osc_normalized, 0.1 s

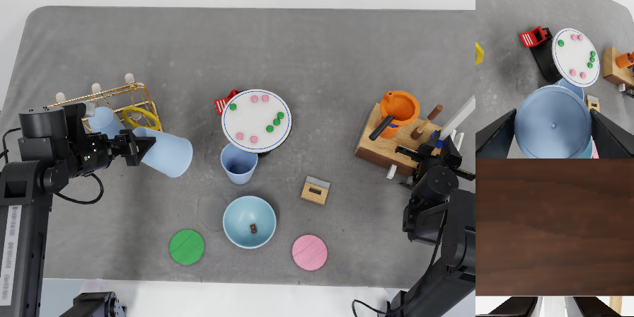R 411 -437 95, 90 -40 -15, 41 91 0, 16. L 307 210 277, 53 -57 -63, -19 -80 57, 60. Camera -2 2 976, 37 3 -93, 2 -100 -2

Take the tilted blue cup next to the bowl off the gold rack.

[0.000, 0.000, 0.000, 0.000, 0.000, 0.000, 1.00, -0.003, -0.031, -0.001, -0.026, -0.003, 0.002, 0.59]
